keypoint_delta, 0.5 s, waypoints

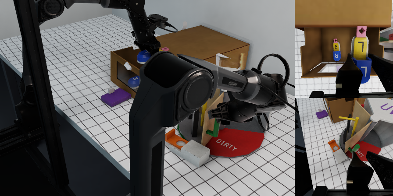R 207 476 665, -16 74 65, 97 1 23, 32. L 13 458 1025, 27 94 20, 58 0 -82, 46. Camera 626, 0 53 85, 100 0 0

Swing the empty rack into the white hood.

R491524524505499501496499499 L516555513478507492484507483
